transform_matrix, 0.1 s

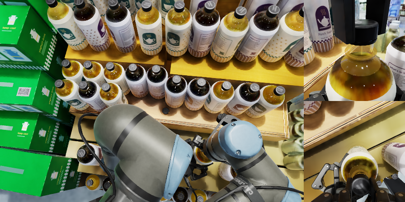R 345 -178 242, 0 0 -100, -43 -90 0, 30. L 351 -188 148, 47 -81 -34, -87 -50 0, 81. Camera 272 -45 966, 31 11 -95, 14 -99 -7
right matrix: 0.905 -0.426 0.000 0.345 -0.426 -0.905 0.003 -0.178 -0.001 -0.003 -1.000 0.242; gripper: 0.030
left matrix: 0.169 -0.865 0.472 0.351 -0.296 -0.502 -0.813 -0.188 0.940 -0.003 -0.341 0.148; gripper: 0.081

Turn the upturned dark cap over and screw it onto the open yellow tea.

right matrix: 0.905 -0.426 -0.001 0.345 -0.426 -0.905 0.002 -0.178 -0.001 -0.001 -1.000 0.235; gripper: 0.000
left matrix: 0.169 -0.865 0.472 0.351 -0.297 -0.501 -0.813 -0.188 0.940 -0.003 -0.341 0.148; gripper: 0.041
